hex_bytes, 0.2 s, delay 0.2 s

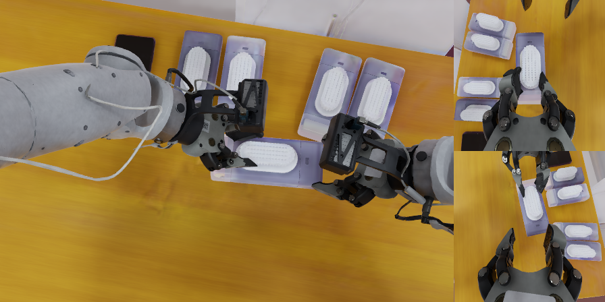R 140 701 218, -71 66 23, 30 -1 95, 61. L 35 736 255, 75 66 -7, -10 0 -100, 33. Camera 882, 0 95 33, 100 0 0

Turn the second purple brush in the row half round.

75882277874684488A7CF84179D81F8BA815754FFF
